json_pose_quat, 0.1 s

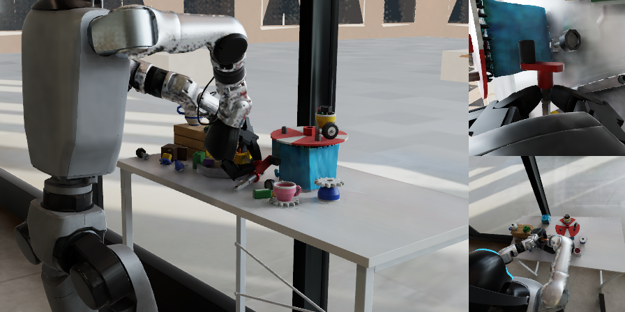R 350 -77 44, 79 -26 -56, -55 11 -83, 8, tips -24 72 122, -22 85 115, -53 38 50. L 365 7 42, -14 -37 -92, 98 -20 -7, 19, tips 21 70 120, 22 94 123, 50 39 48. Camera -589 -1060 372, 65 72 -22, 74 -67 1
{"right": {"position": [0.350, -0.077, 0.044], "rotation": [0.259, -0.541, 0.698, -0.391], "gripper": 0.008, "thumb": [-0.024, 0.072, 0.122], "index": [-0.022, 0.085, 0.115], "middle": [-0.053, 0.038, 0.050]}, "left": {"position": [0.365, 0.007, 0.042], "rotation": [0.098, 0.755, 0.625, -0.176], "gripper": 0.019, "thumb": [0.021, 0.070, 0.120], "index": [0.022, 0.094, 0.123], "middle": [0.050, 0.039, 0.048]}}

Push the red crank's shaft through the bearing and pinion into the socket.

{"right": {"position": [0.350, -0.073, 0.044], "rotation": [0.268, -0.534, 0.697, -0.395], "gripper": 0.000, "thumb": [-0.024, 0.071, 0.122], "index": [-0.022, 0.086, 0.115]}, "left": {"rotation": [0.097, 0.755, 0.624, -0.176], "gripper": 0.000, "thumb": [0.021, 0.070, 0.121]}}
